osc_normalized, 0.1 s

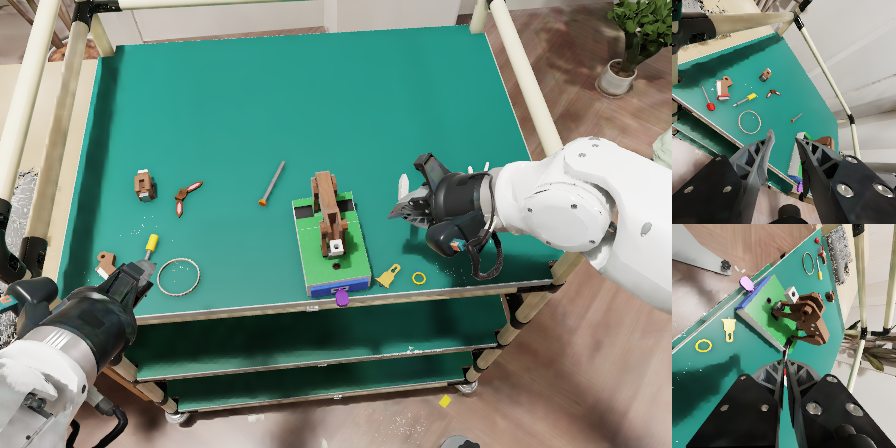R 554 -117 129, 41 56 -72, 50 53 69, 4. L 459 204 173, 78 -23 -59, 35 -62 70, 28. Camera 179 6 746, 51 -5 -86, -9 -100 1

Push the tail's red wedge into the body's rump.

[-0.001, 0.025, 0.052, 0.045, -0.079, 0.068, 1.00, -0.004, -0.005, 0.007, -0.091, 0.022, 0.070, 0.34]
